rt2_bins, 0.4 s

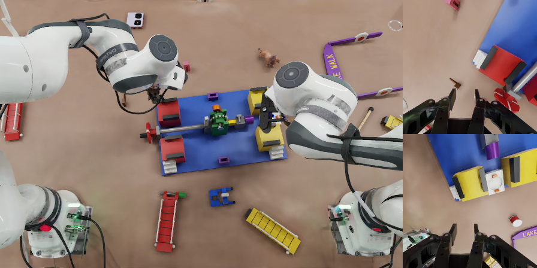R 239 -286 184, 0 -32 -95, 99 -12 4, 35. L 387 215 165, 18 31 -93, -78 -54 -33, 37. Camera -94 15 1027, 35 1 -94, 1 -100 -1

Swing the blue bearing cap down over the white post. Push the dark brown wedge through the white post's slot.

0 106 158 122 128 130 136 150 133 140 121 118 130 156 145
